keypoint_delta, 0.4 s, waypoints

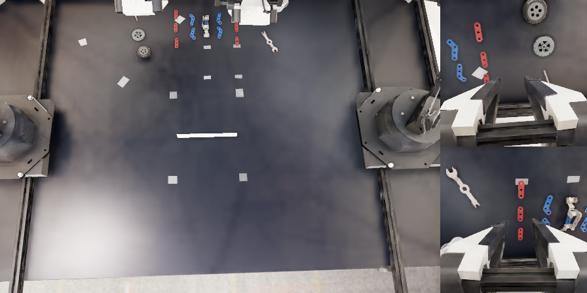R 57 698 510, -5 100 -1, -100 -5 -3, 26. L -161 693 528, 0 100 -1, -100 0 -4, 26. Camera 785, 0 97 25, 100 0 0

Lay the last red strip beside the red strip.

R503493513503501502494500502 L500500500495500500504500500
